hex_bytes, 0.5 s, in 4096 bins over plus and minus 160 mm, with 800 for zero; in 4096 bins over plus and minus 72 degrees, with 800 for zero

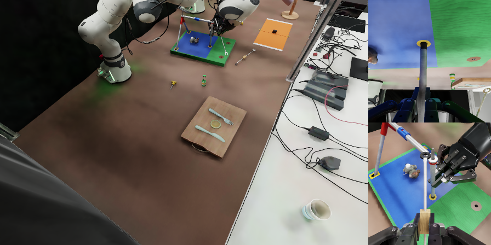R 213 652 1130, -28 79 55, 89 0 46, 15. L 175 723 1242, -43 51 -75, 87 0 -50, 12. Camera 845, -2 83 56, 100 2 0

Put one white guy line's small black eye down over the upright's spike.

91088696A7FE8D17CEFF1800800800800800800FFF
